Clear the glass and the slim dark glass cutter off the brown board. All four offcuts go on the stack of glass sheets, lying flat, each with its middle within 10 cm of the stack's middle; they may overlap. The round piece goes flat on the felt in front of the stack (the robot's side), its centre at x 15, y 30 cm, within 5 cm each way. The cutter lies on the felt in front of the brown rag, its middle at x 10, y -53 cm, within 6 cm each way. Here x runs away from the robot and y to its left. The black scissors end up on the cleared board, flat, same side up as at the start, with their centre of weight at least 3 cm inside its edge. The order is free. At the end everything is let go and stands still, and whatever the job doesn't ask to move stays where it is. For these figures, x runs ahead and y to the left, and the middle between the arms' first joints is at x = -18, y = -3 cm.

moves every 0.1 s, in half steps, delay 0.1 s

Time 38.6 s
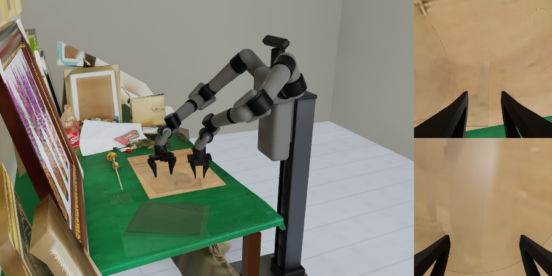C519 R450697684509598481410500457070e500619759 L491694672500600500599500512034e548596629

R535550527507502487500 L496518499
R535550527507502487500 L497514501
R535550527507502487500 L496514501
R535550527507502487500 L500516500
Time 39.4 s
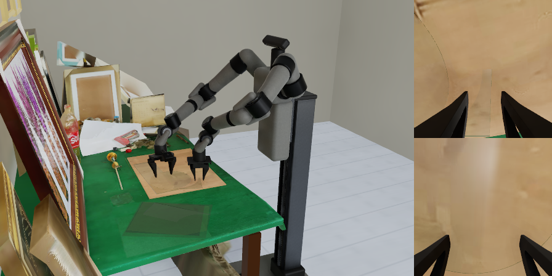C519 R450697684509598481410500457070e500619759 L491697673500600501599500512033e548599629

R535550527507502487500 L505510498498502499490
R535550527507502487500 L505510498498502499493
R535550527507502487500 L505510498498500499488
R535550527508502488500 L503508497498500499492
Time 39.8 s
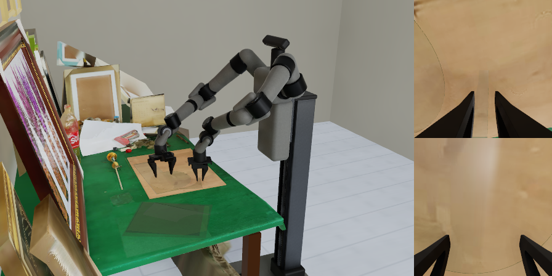C519 R450697684509598481410500457070e500619759 L492697673500600501599500512019e548599630

R535550527508502488500 L503508499500500500484
R535550527507502487500 L503508499500500500488
R535550527507502487500 L503508497
R535550525507502487500 L503508497
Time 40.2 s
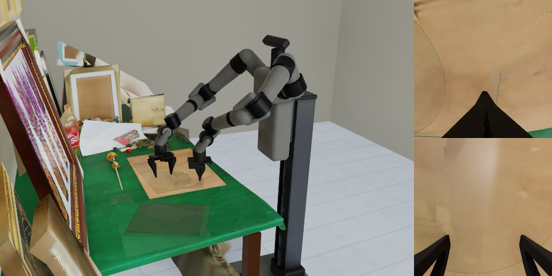C519 R450697684509598481410500457070e500619759 L491697673500600501599500512000e548599629

R535550527507502487500 L503508497
R535550527507502487500 L503508497
R535550527507502487500 L503508497
R535550527508502488500 L503508497
R535550527508502488500 L503508497
R535550527507502487500 L503508497
R535550527507502487500 L503506497
R535550527507502487500 L503508497
R535550527507502487500 L503508497
R535550527507502487500 L503506497
R535550527508502488500 L501488498500500500523
R535550527508502488500 L497468501500500500523
R535550525507502487500 L494460500499502502529
R535550527507502487500 L490460499499502504514
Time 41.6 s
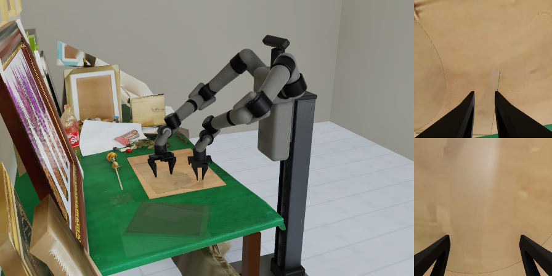C519 R450697684509598481410500457070e500619759 L491695673500600501599500512024e548598629

R535550527507502487500 L495478496499500502507
R535550527507502487500 L498488499
R535550527507502487500 L499494502
R535550527507502487500 L499494502
